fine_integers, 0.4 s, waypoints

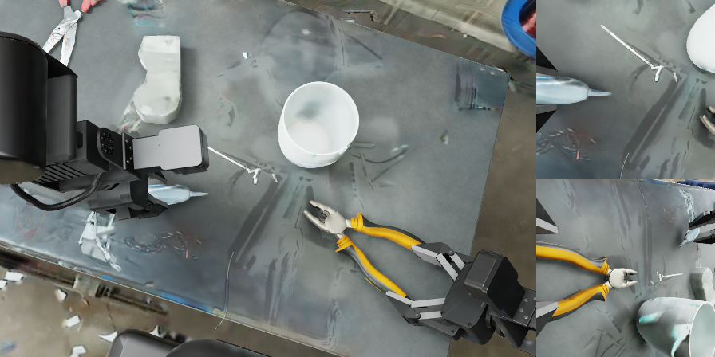R 313 -156 46, 18 73 -66, 97 -23 1, 63. L 308 191 40, 14 -31 -94, -91 -41 0, 26. Camera 148 50 860, 27 1 -96, 31 -95 8
31312,-15616,4633,-19444,-15388,-8816,6331,30834,19141,3975,24518,-15868,4303,2620

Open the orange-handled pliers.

30479,-16502,1917,-19513,-15441,-8681,5572,30846,19143,3991,24521,-15865,4304,0
